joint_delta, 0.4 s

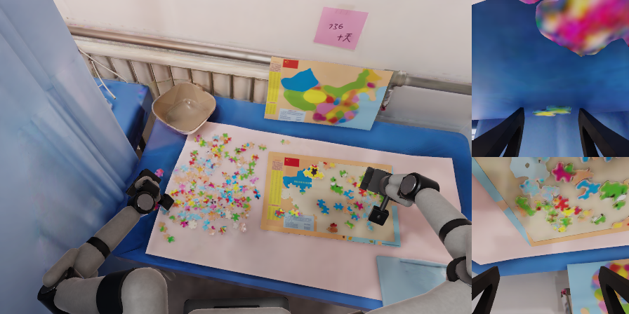R joints -89 69 -104 -82 -53 -26 -21, 402 -449 157, 39 -20 -90, 45 89 0, 89. L joints -20 55 -39 -107 -75 10 -77, 491 323 13, 30 48 -82, -85 52 -1, 48. Camera -3 6 1101, 49 -2 -87, -4 -100 0

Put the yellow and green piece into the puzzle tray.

R500500500500500500500501 L501502509491502494490501
